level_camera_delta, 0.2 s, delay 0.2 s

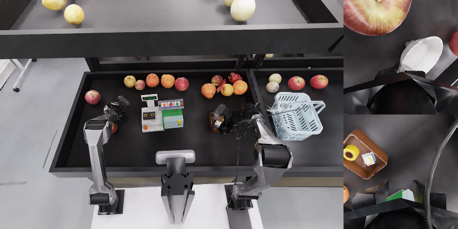R 242 879 488, -27 94 19, -60 -1 -80, 43. L -360 1036 688, -22 82 52, -73 -49 47, 4. Camera 1084, -2 84 54, 100 2 0

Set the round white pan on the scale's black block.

R500500500500500500501 L505503504502502497496
